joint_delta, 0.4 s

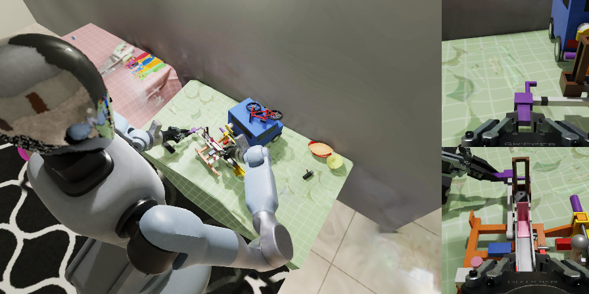R joints -19 59 -32 79 23 -24 -43, 484 51 68, 9 72 -69, 98 -17 -5, 24. L joints 22 -26 66 -107 -69 -18 -40, 464 243 59, 84 -14 -52, -17 -99 -1, 15. Camera -15 -393 1122, 41 36 -84, 67 -75 0

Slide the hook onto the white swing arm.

R500500500500500500500476 L500492501494504503487485
